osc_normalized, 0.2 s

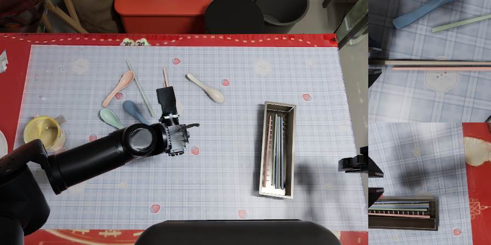R 265 -371 181, 4 26 -97, 14 96 26, 15. L 370 68 28, 17 4 -98, 19 -98 0, 24. Camera 156 33 908, 29 0 -96, 1 -100 0

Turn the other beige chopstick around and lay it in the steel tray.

[0.000, 0.000, 0.000, 0.000, 0.000, 0.000, 0.71, 0.004, 0.001, -0.044, 0.000, 0.000, 0.000, 0.54]
